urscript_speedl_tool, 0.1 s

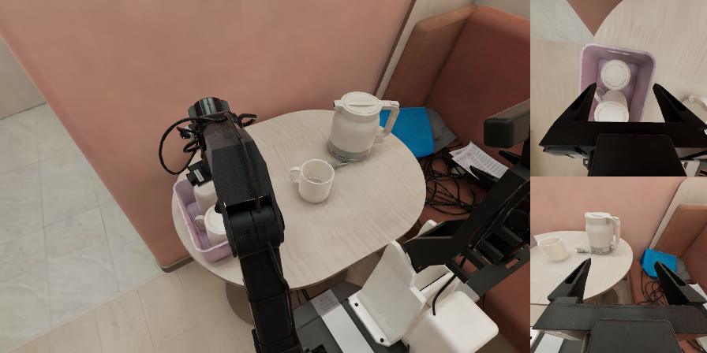R 537 501 465, -48 7 87, 88 -1 48, 101. L -133 528 457, -26 89 38, 81 -1 59, 94. Camera 682, -1 76 65, 100 1 0

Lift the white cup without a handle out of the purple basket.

speedl(in_tool([0.000, 0.000, 0.000, 0.00, 0.00, 0.00]), a=5) # right
rq_move(0) # right
speedl(in_tool([0.006, -0.027, 0.041, 0.07, -0.06, -0.04]), a=5) # left
rq_move(19) # left
